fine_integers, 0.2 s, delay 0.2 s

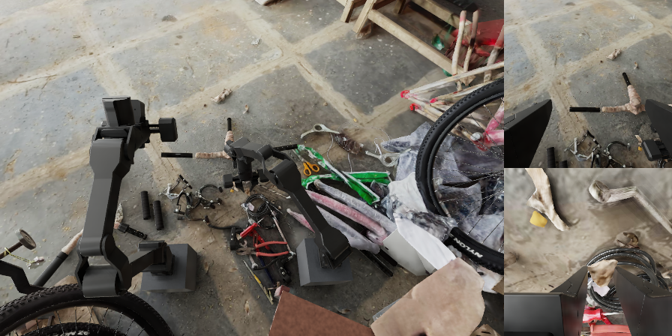R 314 -9 55, -33 -4 -94, 13 -99 0, 22. L 350 269 486, 77 1 -63, 0 -100 -1, 86. Camera -132 -4 1119, 46 -3 -89, -5 -100 1
31384,-885,5452,30717,2058,-5249,2200,34978,26878,48630,-28321,28,-13404,8600

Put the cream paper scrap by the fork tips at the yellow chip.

32218,4602,4033,30959,-159,-5460,1930,34963,26877,48651,-28318,29,-13410,8600
